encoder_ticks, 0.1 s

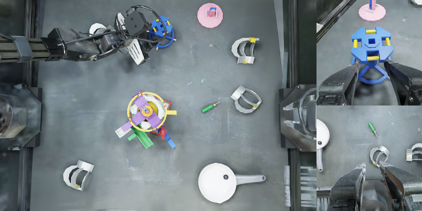R joints -1 -52 42 0 72 -1, 3 -276 245, 2 45 -89, 100 0 2, 22. L joints 31 25 33 5 -29 -2, 259 15 44, 40 -77 -50, -89 -46 0, 37. Camera -4 6 721, 6 0 -100, 0 -100 0
2032,1453,2524,2044,2871,2041,22,2406,2329,2426,2105,1722,2021,37

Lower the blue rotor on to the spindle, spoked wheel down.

2029,1465,2526,2046,2874,2040,22,2407,2336,2409,2098,1723,2026,38
